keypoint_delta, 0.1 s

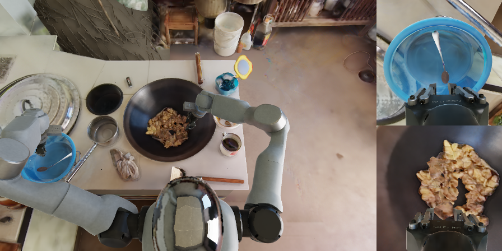R -35 1190 547, -35 94 -1, -1 0 100, 42. L -722 1016 330, -40 91 -12, 28 0 -96, 25. Camera 1210, -2 91 42, 100 2 0

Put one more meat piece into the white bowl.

R528490500496500512504500501 L500500500499500505501500496
